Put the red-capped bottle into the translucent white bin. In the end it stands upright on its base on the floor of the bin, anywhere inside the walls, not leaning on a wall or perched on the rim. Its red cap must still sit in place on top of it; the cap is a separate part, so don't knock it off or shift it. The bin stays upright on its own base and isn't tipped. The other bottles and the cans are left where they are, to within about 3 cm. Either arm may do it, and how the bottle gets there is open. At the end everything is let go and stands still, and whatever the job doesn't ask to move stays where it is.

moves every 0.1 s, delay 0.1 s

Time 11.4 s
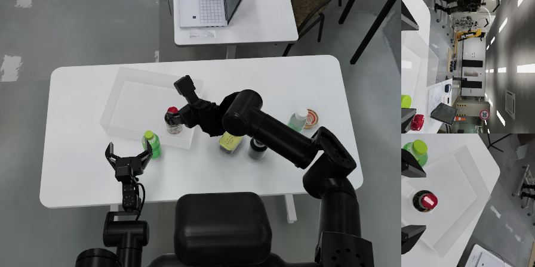C564 R483759395455569556578499563075e577713319 L441768374491493599600499509107e449755235

R500503498
R500503498
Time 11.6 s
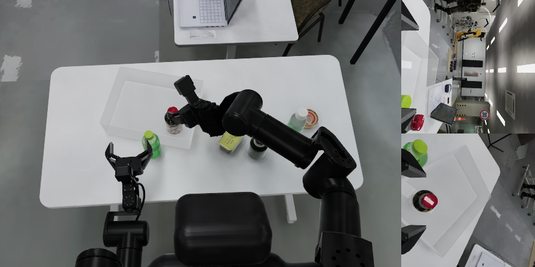C564 R483759395455569556578499563075e577713319 L441768374491493599600499509107e449755235

R500503498
R500503498
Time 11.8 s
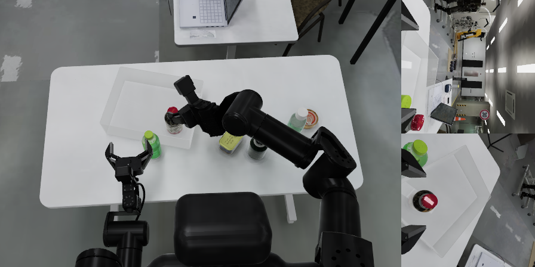C564 R483759395455569556578499563075e577713319 L441768374491493599600499509107e449755235

R500503499
R500502499
R500502499
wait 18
done
